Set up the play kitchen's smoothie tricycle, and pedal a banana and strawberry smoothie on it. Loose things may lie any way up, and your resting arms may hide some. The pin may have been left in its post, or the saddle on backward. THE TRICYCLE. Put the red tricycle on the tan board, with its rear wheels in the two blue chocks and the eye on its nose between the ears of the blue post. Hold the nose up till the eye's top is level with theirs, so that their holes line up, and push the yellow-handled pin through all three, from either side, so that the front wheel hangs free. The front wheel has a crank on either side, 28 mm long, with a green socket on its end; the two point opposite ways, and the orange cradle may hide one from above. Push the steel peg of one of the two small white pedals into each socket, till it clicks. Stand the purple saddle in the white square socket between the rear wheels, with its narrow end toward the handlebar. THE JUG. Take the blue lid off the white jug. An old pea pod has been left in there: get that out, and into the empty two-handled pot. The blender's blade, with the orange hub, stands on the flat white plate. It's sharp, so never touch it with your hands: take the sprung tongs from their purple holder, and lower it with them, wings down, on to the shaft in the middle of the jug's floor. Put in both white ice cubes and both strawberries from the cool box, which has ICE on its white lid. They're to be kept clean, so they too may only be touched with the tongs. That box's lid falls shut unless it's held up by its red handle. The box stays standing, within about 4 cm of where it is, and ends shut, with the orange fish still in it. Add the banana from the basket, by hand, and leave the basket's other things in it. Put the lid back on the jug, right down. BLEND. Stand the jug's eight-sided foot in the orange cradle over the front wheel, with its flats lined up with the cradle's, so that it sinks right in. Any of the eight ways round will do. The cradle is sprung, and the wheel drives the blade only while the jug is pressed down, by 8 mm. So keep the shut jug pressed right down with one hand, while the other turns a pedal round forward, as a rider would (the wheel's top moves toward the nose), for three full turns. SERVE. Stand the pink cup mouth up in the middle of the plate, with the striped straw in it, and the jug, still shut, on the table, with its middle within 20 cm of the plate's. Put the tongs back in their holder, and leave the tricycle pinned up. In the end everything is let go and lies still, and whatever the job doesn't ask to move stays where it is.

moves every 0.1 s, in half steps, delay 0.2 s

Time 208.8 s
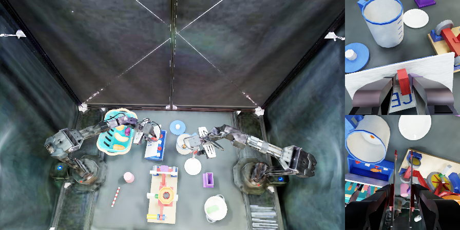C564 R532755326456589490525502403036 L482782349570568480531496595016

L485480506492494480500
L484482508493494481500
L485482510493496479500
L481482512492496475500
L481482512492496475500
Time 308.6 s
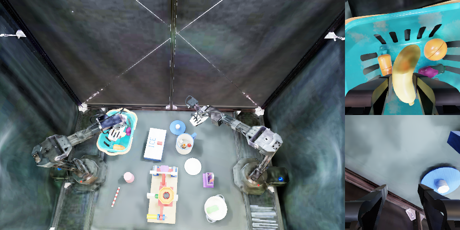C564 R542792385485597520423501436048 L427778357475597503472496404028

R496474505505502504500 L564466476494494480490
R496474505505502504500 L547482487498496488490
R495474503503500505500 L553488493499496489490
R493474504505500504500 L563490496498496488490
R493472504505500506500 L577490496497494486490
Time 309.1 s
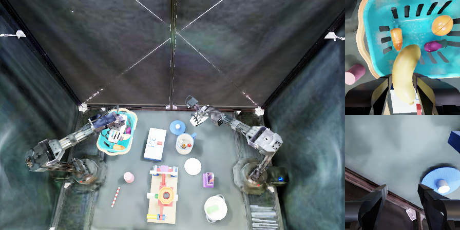C564 R542792385485597520423501436048 L437766349493600497476495403028

R495474503505502504500 L561498500499496489490
R495474503505502504500 L564502501499496489490
R494474501503500505500 L571500502498494488490
R495476503503500505500 L583500500497494486490
R496474505503502505500 L564504503499496489490
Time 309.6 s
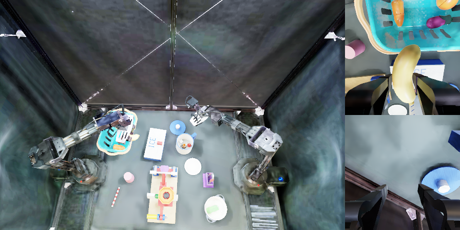C564 R542792385485597520423501436048 L451761346507599492480494402028

R495472503505500504500 L564506503499496489490
R495474503505500504500 L573504505500494487490
R495474503505500504500 L586504500499492485490
R495474503505500504500 L566508502499494489490
R495474503505500504500 L567510503499496489490
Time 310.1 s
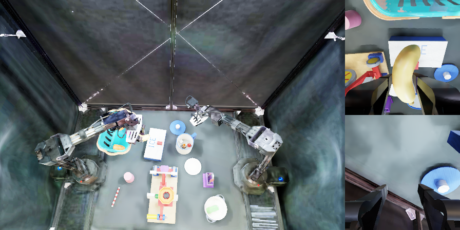C564 R542792385484597520423501436048 L467759344520597488483492402028

R496474505505500504500 L574510509499494489490
R496474505505502504500 L586510505500494487490
R495474503505500504500 L568512505502496490490
R495474503505500504500 L569514507502494490490
R494472505505500504500 L575520510499494489490
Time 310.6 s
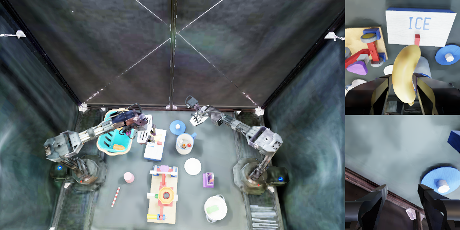C564 R542792385485597520423501436048 L482757342532594486485490402028

R495474503505500504500 L587520511498494488490
R494474501503500505500 L568520510500496491490
R495474503503502505500 L567520512500494491490
R495474503505500504500 L575524515500494491490
R496474505505500504500 L583526516502494490490
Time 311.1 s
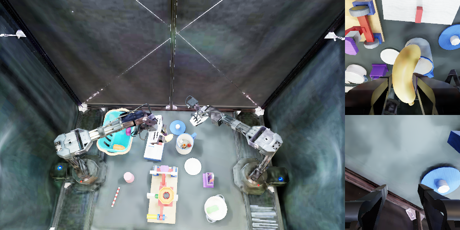C564 R542792385485597520423501436048 L497758343541590484487488402028

R493474504505500504500 L567524512501496493490
R493474504505502504500 L557524513502496495490
R495474503505500504500 L551524516
R494474505505500504500 L547522516503498496490
R496474505505500504500 L540522511
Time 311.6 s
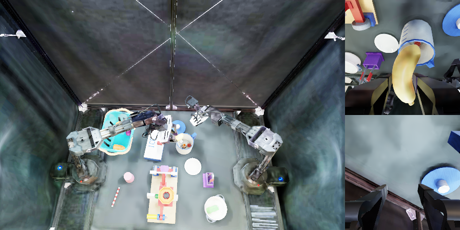C564 R542792385485597520423501436048 L511760344547586483489486402028

R495472503504502507500 L533520512504498498490
R495474503503502505500 L526518511
R495474503505500504500 L523516510504496498490
R495474503505500504500 L521516510
R495474503505500504500 L522516509
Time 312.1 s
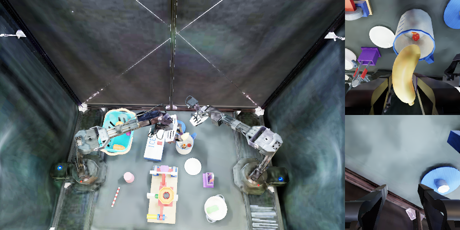C564 R542792385484597520423501436048 L518762346549585482489486402028

R496474505505502504500 L522514509504498498490
R495474503505500504500 L517516507
R495474503505500504500 L511512508
R495474503503500505500 L505514506
R495474503503500505500 L505510506
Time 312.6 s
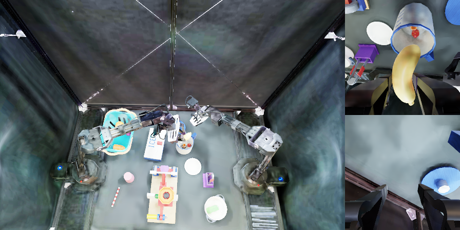C564 R542792385485597520423501436048 L521763346551584482490485402028

R495474503505500504500 L505510506
R495474503505502504500 L504510507
R495474503505500504500 L505510506
R493474504503502505500 L504510507
R496474505503502505500 L504510507
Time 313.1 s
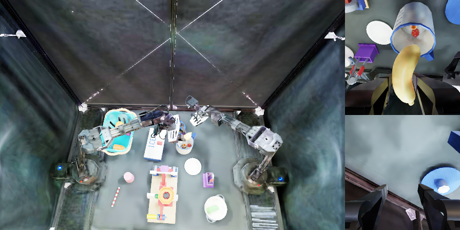C564 R542792385485597520424501436048 L521763346551584482490485402028

R495474503505500504500 L504514507
R495474503505500504500 L505512506
R493474504505500506500 L504512507
R494474505505500506500 L505512504
R495474503505500504500 L503512505
R496476502 L505512504
R496474502 L504512507
R495474503503502505500 L504512507
R496474505505502504500 L503514505
R494476501503500505500 L516514501505496506490
R496476502 L525520496504492512490
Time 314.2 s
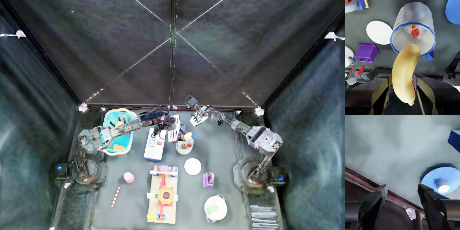C564 R542792385484597520423501436048 L522763346551584482490485402028

R495474503503502505500 L520520492504494512490
R495474503505502504500 L509518500505496506490
R496474502505500504500 L501534506
R497476504 L499554507503500501490
R496474505505502504500 L497568504
